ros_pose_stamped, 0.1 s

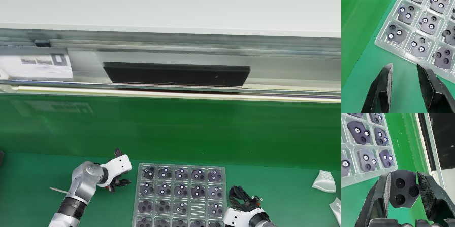R 274 -140 102, 78 45 -43, 57 -25 78, 33. L 317 189 88, 23 -52 -82, -90 -43 2, 29. Camera 28 36 1013, 50 3 -87, 4 -100 -1
right_pose: {position: {x: 0.2743, y: -0.1405, z: 0.1018}, orientation: {x: 0.599, y: 0.597, z: 0.516, w: 0.136}}
right_gripper: {position: 0.0325}
left_pose: {position: {x: 0.3170, y: 0.1892, z: 0.0875}, orientation: {x: 0.807, y: -0.509, z: 0.248, w: 0.167}}
left_gripper: {position: 0.0295}

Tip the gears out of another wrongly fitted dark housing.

right_pose: {position: {x: 0.2615, y: -0.1027, z: 0.1000}, orientation: {x: 0.668, y: 0.534, z: 0.517, w: -0.027}}
right_gripper: {position: 0.0262}
left_pose: {position: {x: 0.3172, y: 0.1890, z: 0.0876}, orientation: {x: 0.807, y: -0.510, z: 0.248, w: 0.167}}
left_gripper: {position: 0.0302}
